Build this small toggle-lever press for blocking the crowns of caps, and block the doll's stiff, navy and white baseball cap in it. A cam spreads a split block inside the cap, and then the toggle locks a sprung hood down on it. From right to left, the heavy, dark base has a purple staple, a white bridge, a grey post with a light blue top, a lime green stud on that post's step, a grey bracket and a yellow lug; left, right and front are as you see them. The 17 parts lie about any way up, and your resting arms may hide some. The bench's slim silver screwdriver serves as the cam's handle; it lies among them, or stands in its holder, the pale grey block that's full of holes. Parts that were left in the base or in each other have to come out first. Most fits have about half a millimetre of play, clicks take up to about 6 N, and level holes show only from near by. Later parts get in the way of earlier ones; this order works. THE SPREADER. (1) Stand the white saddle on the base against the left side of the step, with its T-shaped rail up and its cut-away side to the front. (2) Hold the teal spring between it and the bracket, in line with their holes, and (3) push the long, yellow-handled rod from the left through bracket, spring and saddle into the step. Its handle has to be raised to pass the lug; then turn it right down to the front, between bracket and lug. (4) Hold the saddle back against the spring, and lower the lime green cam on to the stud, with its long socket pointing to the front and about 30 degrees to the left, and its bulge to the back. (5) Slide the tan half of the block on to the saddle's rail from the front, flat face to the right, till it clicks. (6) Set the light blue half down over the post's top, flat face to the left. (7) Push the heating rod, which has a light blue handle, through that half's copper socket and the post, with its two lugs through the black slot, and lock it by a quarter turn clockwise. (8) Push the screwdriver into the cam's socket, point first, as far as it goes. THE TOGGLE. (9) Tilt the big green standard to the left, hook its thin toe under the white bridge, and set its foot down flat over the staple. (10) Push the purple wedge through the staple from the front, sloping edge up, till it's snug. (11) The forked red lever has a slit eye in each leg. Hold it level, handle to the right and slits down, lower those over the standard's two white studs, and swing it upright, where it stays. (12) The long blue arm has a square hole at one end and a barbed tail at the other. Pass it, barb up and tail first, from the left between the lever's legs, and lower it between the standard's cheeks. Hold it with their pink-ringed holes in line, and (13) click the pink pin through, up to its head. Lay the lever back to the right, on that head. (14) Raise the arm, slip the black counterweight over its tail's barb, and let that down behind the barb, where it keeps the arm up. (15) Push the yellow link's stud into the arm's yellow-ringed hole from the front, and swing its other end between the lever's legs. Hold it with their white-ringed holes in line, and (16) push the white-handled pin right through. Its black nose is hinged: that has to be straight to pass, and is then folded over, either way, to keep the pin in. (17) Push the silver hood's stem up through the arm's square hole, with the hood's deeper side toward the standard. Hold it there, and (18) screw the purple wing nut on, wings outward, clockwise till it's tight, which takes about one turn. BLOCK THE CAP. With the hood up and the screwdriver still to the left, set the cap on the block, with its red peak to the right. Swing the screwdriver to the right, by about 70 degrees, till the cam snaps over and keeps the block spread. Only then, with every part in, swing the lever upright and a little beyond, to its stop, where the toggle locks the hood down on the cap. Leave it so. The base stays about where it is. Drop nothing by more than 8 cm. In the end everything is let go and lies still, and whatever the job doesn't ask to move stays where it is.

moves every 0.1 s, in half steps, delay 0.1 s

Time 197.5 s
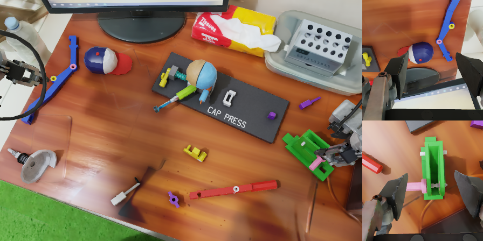C572 R578680296482597518574501568053e599547215 L427662329513595527410501543055e393524252

R512498502
R505498502
R501498502
R503498501
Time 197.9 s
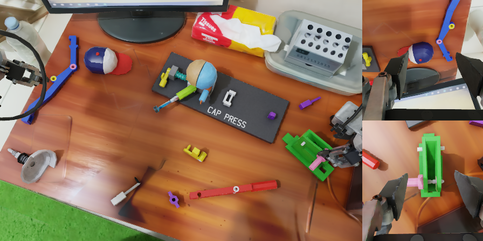C572 R580680296482597518572500569053e599546215 L427662329513595527410501543055e393524252

R503496503
R503498501e494492502
R501498502
hold
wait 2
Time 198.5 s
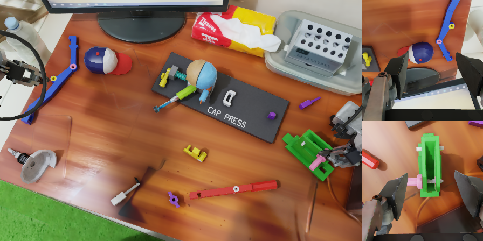C572 R580680296482597518572500569053e599547216 L427662329513595527410501543055e393524252

R496518506
R495534509
R491538504
R493530503
R493524505
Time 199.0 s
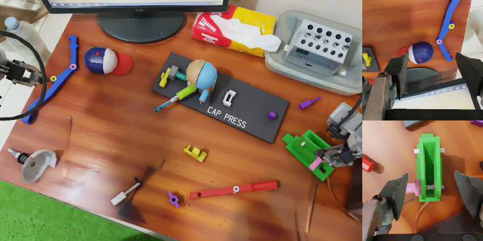C572 R579686298483597518572500569053e599549219 L427662329513595527410501543055e393524252

R495522504
R495520504
R496512502
R496512502
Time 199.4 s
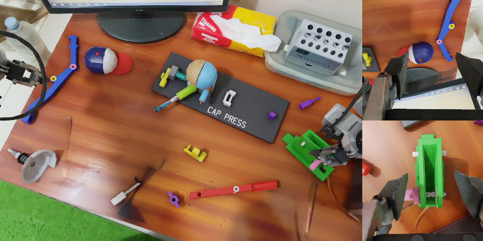C572 R579689298483597518572500569053e599551221 L427662329513595527410501543055e393524252

R494514502
R494518502
R496512502
R498506501
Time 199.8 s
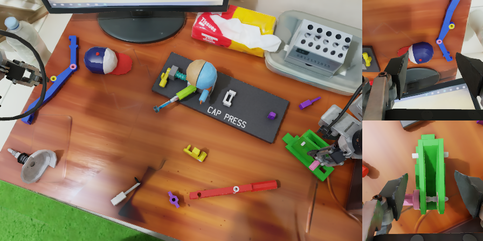C572 R578692299483597518572500569053e599553222 L427662329513595527410501543055e393524252

hold
hold
hold
R498500501500500500460
R498500501500500500460
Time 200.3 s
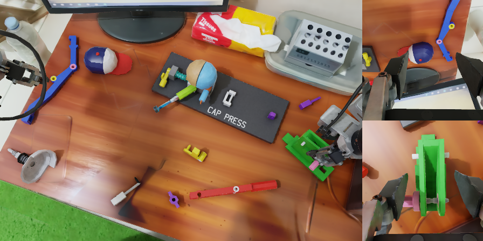C572 R578692299483597518572500569049e599553223 L427662329513595527410501543055e393524252

R500500500500500500460
R500500500500500500474
R500500500500500500476
R500500500500500500476
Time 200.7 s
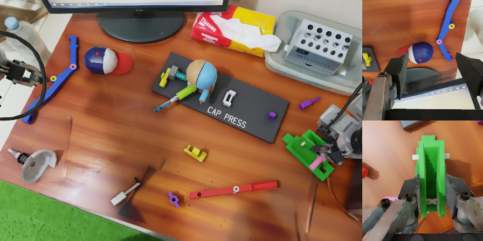C572 R578692299483597518572500569024e598552222 L427662329513595527410501543055e393524252

R500500500500500500476
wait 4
R500474500
R501448502
R482430520498494496490
R465432536494486492490
R445450551494482490490
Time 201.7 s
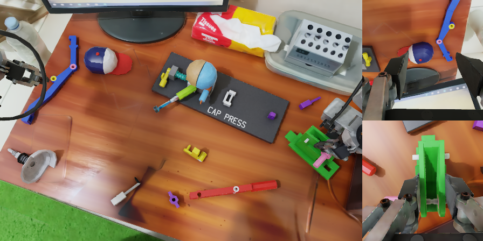C572 R574682300484598514569501572024e594548224 L427662329513595527410501543055e393524252

R447468556495482489490
R454482547496486491490
R454488545494486492490
R451490548494486492490
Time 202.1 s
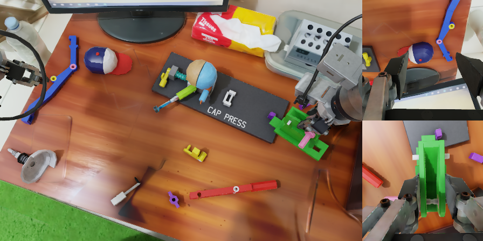C572 R564677310489599508561500579024e583545234 L427662329513595527410501543055e393524252

R453492549496486491490
R455494549496486491490
R454498547494486492490
R454498545494488492490
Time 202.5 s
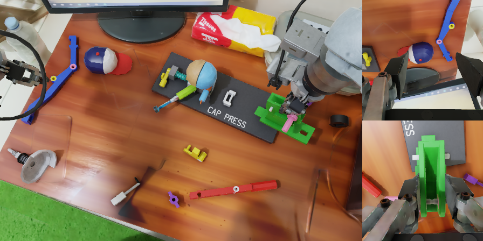C572 R556677317494600504554500584024e573547242 L427662329513595527410501543055e393524252

R474496532498494494490
R483502527500494496490e484520519
R485506521498492494490e489524520
R475508519496492495490
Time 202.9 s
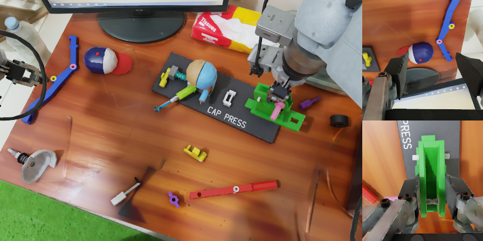C572 R549678323499600501548500588024e566551249 L427662329513595527410501543055e393524252

R480506519498494496490
R490504517
R490502513499498498490
R489502511498496496490
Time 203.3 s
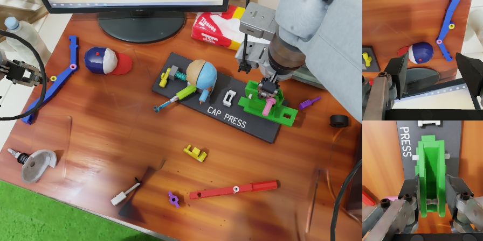C572 R546679326500600499545501589024e562554252 L427662329513595527410501543055e393524252

R490502513e499520509
R494504511498496496490e506522508
R492502507
R496498506
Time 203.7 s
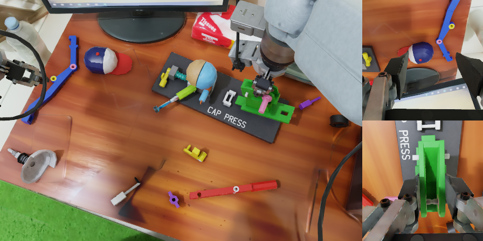C572 R544680327503600498543500591024e562557254 L427662329513595527410501543055e393524252

R499496503
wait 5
R501508502
R498518501
R498516501
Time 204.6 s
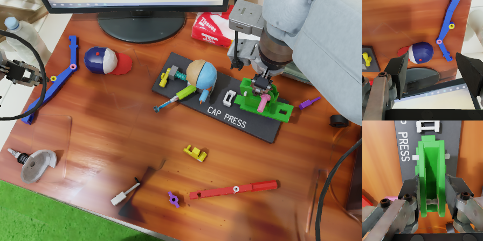C572 R544682328503600499542500591024e562558254 L427662329513595527410501543055e393524252

R498516501499500503490
R499516503e518520501
R498516501e520520501
R494510500502502506490
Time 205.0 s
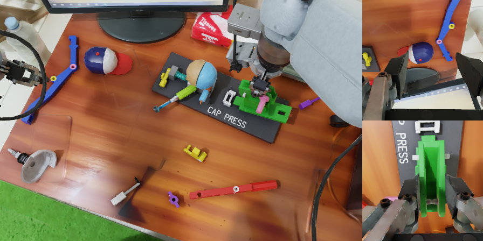C572 R544684328502600498542501591024e563561255 L427662329513595527410501543055e393524252

R493506503502500506490
R494506502502500506490
R491506504
R491504504502500506490
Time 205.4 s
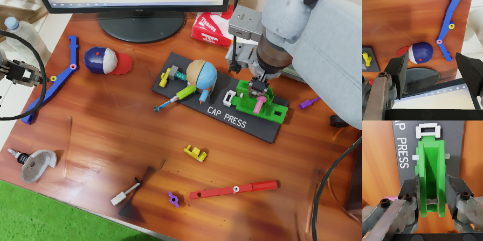C572 R542685329499600500542501591024e565562254 L427662329513595527410501543055e393524252

R491504504502500506490
R494502502
hold
hold
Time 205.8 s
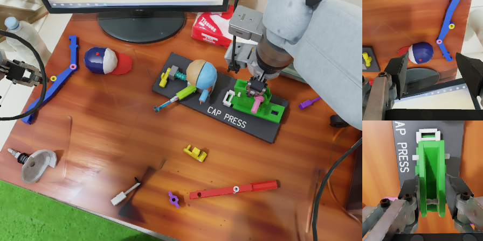C572 R541685329497600501542501591024e566563254 L427662329513595527410501543055e393524252

hold
R500502500
R502502499502500504490
R502502499502500506490
R502504499502502506490
R502504499502502506490
R502504499503500507490
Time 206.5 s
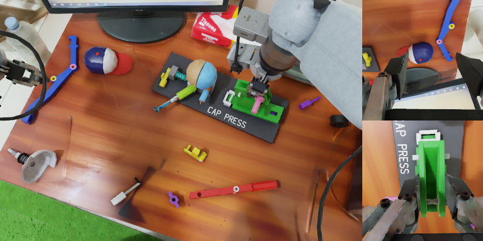C572 R541686329493600502543501590024e569563253 L427662329513595527410501543055e393524252

R504504498502500506490
R506504498502500506490
R506504498503500507490
R507506497506500510490
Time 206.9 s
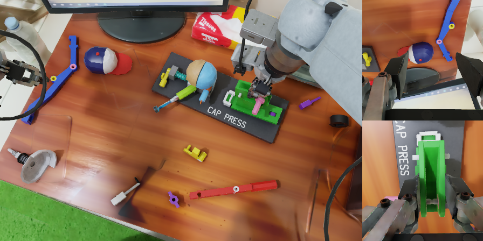C572 R542686329489599504543501590024e572564252 L427662329513595527410501543055e393524252

R509506496506500510490e542512481
R509506496505500511490
R507506497504500509490
R506508498505500507490
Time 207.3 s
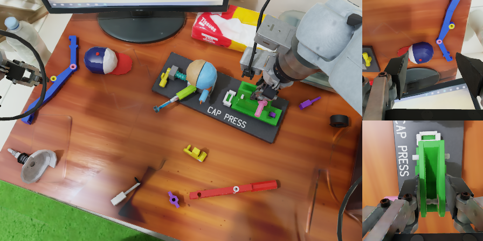C572 R544687328481598508543501590024e579566248 L427662329513595527410501543055e393524252

R506508498505500507490
R506508498503500507490
R504506498
R502506499
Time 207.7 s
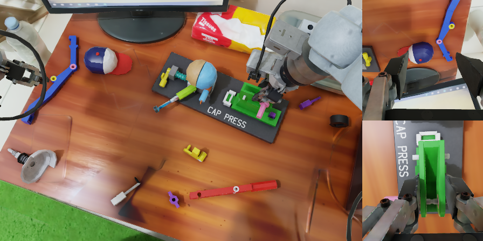C572 R544688328477597510543501590024e583566246 L427662329513595527410501543055e393524252

R502506499
R502506499
R502504499
R502504499
R502504499
R502504499
R502504499
R502504499
R502504499
R502504499
R502504499
R502504499 L531504496501498493494
R502504499 L562508492502496484494
R502504499 L576514486501496480500
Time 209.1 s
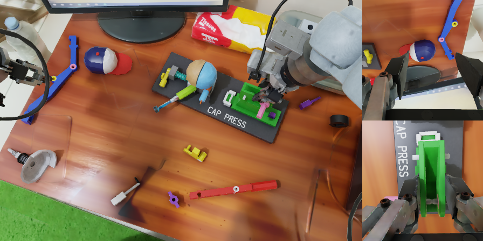C572 R545688328477597510543501590024e583567246 L433662329518594529409505541051e393525252

R502504499 L545510488500498489500
R502504499 L546508490500500489500
R502504499 L563510489502498484500
R502504499 L576514484501496480500
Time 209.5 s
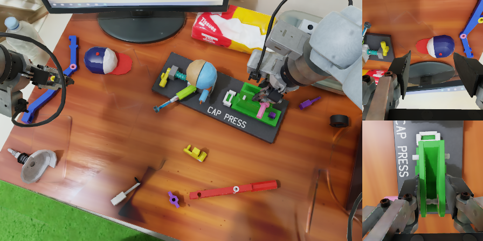C572 R545688328477597510543501590024e583567246 L442664328525592530409512540050e391527254

R502504499 L549510487499498487500
R502504499 L547510489500500489500
R502504499 L561510490501498487500
R502504499 L574514485499498483500e487532527
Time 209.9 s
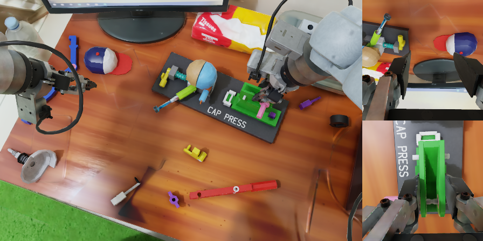C572 R545688328477597510543501590024e583567246 L454666326534589531410520539050e390530257

R502504499 L547508489500498489500e485524517
R502504499 L547508489500498489500
R502504499 L563508489501498487500
R502504499 L573514483500498485500
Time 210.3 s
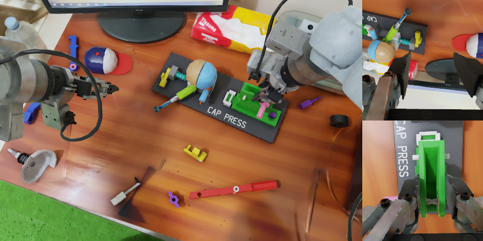C572 R545688328477597510543501590024e583567246 L466667325541585532412528538050e389534262

R502504499 L547510489498498490500
R502504499 L547510487498498490500
R502504499 L562508492501498487500
R502504499 L574512485501498487500
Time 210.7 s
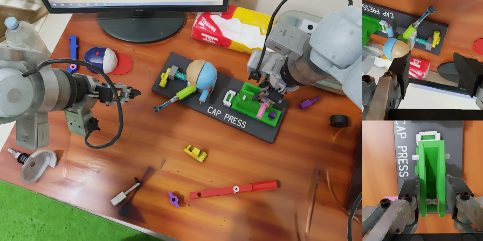C572 R545688328477597510543501590024e583567246 L477669323548581533414536536050e391538267

R502504499 L547510487499498492500
R502504499 L547510487499500492500e509524527
R502504499 L562510492501498487500
R502504499 L573510489500496485500
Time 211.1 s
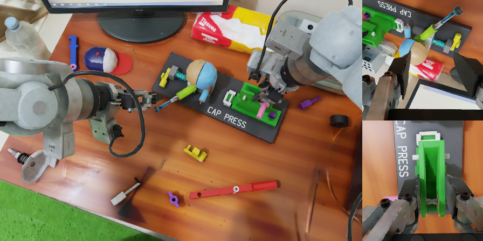C572 R545688328477597510543501590024e583567246 L490671321554576535417543535050e394544274

R502504499 L546508490501498491500
R502504499 L548506491501500491500
R502504499 L563510489501498487500
R502504499 L575512487500498485500
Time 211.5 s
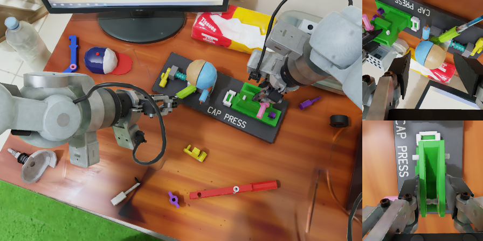C572 R545688328477597510543501590024e583567246 L500673319559572536419548534050e398549280

R502504499 L546508492501500491500
R502504499 L547506494500500489500
R502504499 L560508495503496486500
R502504499 L573512487502496484500
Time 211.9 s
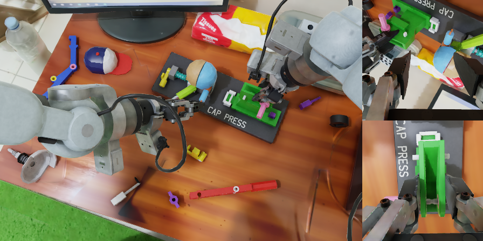C572 R545688328477597510543501590024e583567246 L513674317565566538424556533050e404556287

R502504499 L547508489500500489500
R502504499 L547508494500498489500e513544521
R502504499 L561508496502496484500e520560527
R502504499 L569510489499498483500
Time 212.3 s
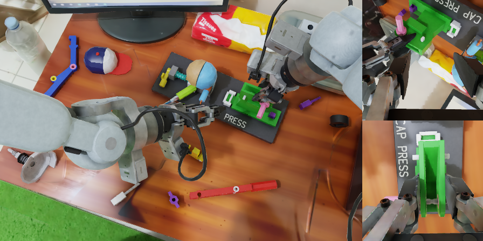C572 R545688328477597510543501590024e583567246 L525676315570559540429563532050e410564292

R502504499 L547506494499498487500
R502504499 L538504497500498489500
R502504499 L536506498501498491500
R502504499 L535506496501498491500e509546511
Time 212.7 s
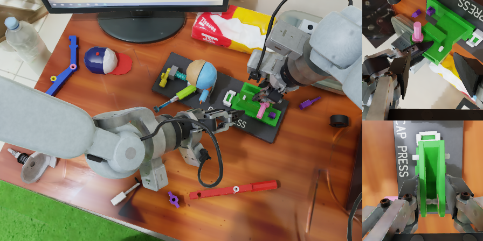C572 R545688328477597510543501590024e583567246 L534677314575553540434568532050e414573296

R502504499 L529504497501498493500e501544508
R502504499 L520504501500498494500
R502504499 L516502502
R502504499 L516502502502498495500
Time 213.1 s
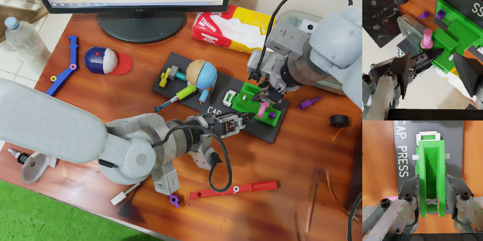C572 R545688328477597510543501590024e583567246 L538678313576550541437571532050e416580297

R502504499 L517500499e497532503
R502504499 L516502498500500496500e492534501
R502504499 L513502501
R502504499 L506502504
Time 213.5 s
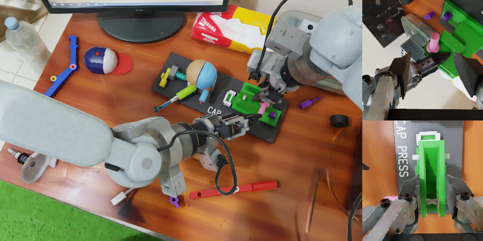C572 R545688328477597510543501590024e583567246 L541678313578548542439572532050e416584298

R502504499 L503500503
R502504499 Le491514499
R502504499 Le491514499
R502504499
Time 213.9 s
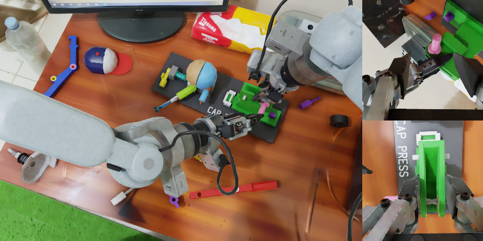C572 R545688328477597510543501590024e583567246 L542679313578547541439572532050e416585298

R502504499
R502504499
R502504499
R502504499
R502504499
R502504499
R502504499
R502504499
R502504499
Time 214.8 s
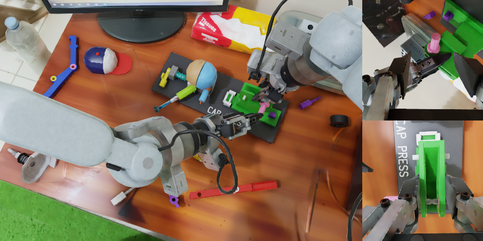C572 R545688328477597510543501590024e583567246 L542679313578547542439573532050e416586298

R502504499 L510514504500498500482
R502504499 L519526509500498500482
R502504499 L521526509498500501486
R502504499 L518516512500500500495e503532501
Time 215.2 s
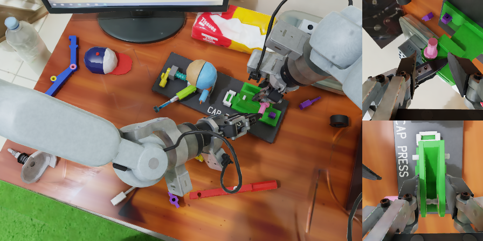C572 R545688328477597510543501590024e583567246 L544683314577548542438572531033e417589298

R502504499 L519510509e498534501
R502504499 L514510507
R502504499 L514506507
R502504499 L512504504
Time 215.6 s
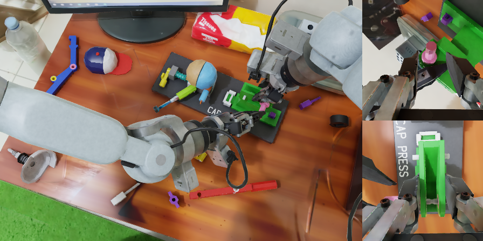C572 R545688328477597510543501590024e583567246 L547684316577547542438572531032e418594298

R502504499 L510506503e497518499
R502504499 L512506504e497522499
R502504499 L511508506
R502504499 L509504505
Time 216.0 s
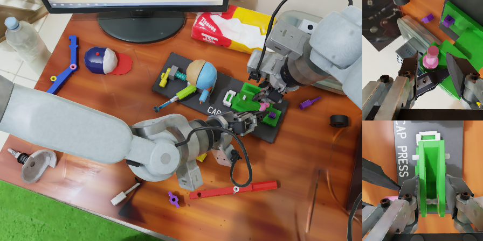C572 R545688328477597510543501590024e583567246 L549686317577547542438572531032e419597298

R502504499 L506502500
R502504499 L503500497
R502504499 L503498497
R502504499 L503498497
R502504499 L503498497
R502504499 L503498497
R502504499 L503500497
R502504499
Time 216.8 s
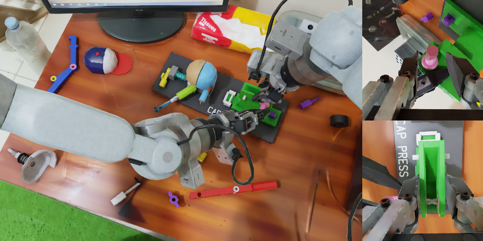C572 R545688328477597510543501590024e583567246 L550686317577548542438572531032e419597298

R502504499
R502504499
R502504499
R502504499
R502504499
R502504499 L500500500500500500468
R502504499 L500500500500500500468
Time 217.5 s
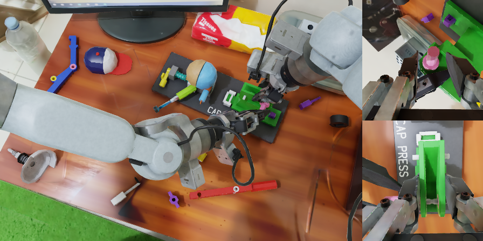C572 R545688328477597510543501590024e583567246 L550686317577547542438572531023e419597298

R502504499 L500500500500500500477
R502504499 L500498500500500500489
R502504499 L500498500500500500489
R502504499 L500498500500500500489
R502504499
R502504499
R502504499
R502504499
R502504499
R502504499
R502504499
R502504499
R502504499
R502504499
R502504499
R502504499
R502504499
R502504499 L498500496
R502504499 L496500491
R502504499 L495500487
